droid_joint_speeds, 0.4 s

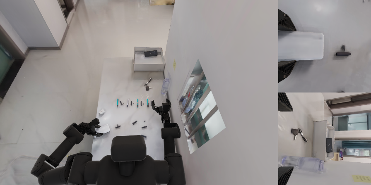R joints -1 -7 -2 -120 -7 40 7, 594 -228 217, 96 14 -24, 15 -99 0, 108. L joints 5 58 -15 -114 8 40 -49, 373 281 21, 23 -45 -87, -89 -45 0, 63. Camera -86 -49 1313, 56 0 -83, 1 -100 1

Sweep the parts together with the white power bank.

[0.00, 0.00, 0.00, 0.00, 0.00, 0.00, 0.00, 0.00, 0.02, 0.04, 0.05, -0.08, 0.04, 0.06, -0.02, 0.54]
